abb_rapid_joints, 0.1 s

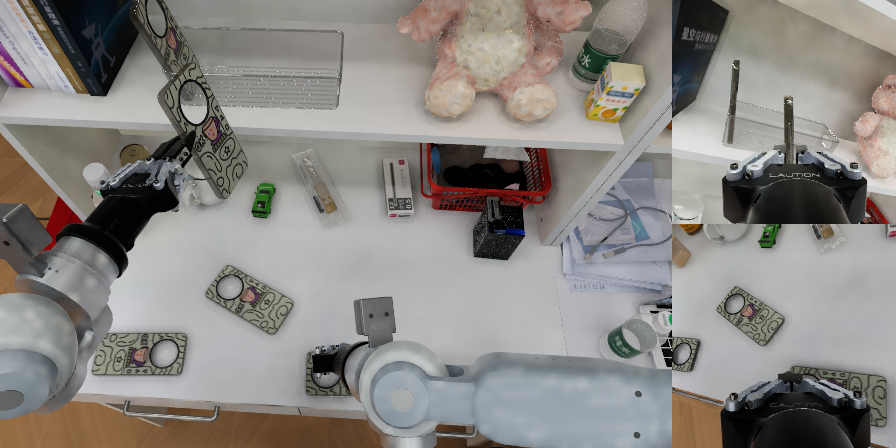R joints 12 50 -73 125 136 -5 59, 369 21 136, 33 35 -88, 24 -93 -28, 0. L joints 23 -11 11 -138 -109 1 -45, 529 192 455, 95 -23 -20, -15 -92 36, 10. Camera 170 -18 922, 48 4 -88, 8 -100 0
T_ROB_R: MoveAbsJ [12.3,50.0,-73.0,125.5,135.5,-4.8,58.8], vmax, fine, tool0;
T_ROB_R: g_MoveTo 0.0;
T_ROB_L: MoveAbsJ [23.3,-10.9,10.8,-137.9,-109.3,1.0,-45.4], vmax, fine, tool0;
T_ROB_L: g_MoveTo 10.3;

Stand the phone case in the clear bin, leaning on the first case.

T_ROB_R: MoveAbsJ [10.2,53.3,-73.7,122.9,138.9,-1.9,62.4], vmax, fine, tool0;
T_ROB_L: MoveAbsJ [22.4,-14.8,9.0,-138.4,-104.7,3.4,-52.3], vmax, fine, tool0;
T_ROB_L: g_MoveTo 0.0;
